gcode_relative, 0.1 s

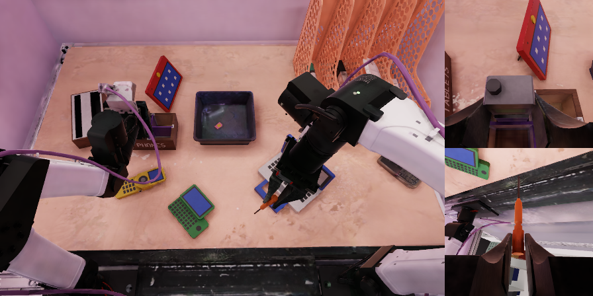R 147 -86 185, -16 32 -93, -53 -83 -19, 13. L 417 236 93, 97 -1 -24, -1 -100 0, 46. Camera -24 18 701, 48 -1 -88, -1 -100 0

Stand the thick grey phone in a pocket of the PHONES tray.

T1 G91 G1 X0.0 Y0.0 Z0.0 A0.0 B0.0 C0.0 S0.0
T2 G91 G1 X1.0 Y-0.3 Z2.1 A0.0 B-0.5 C-0.2 S6.0
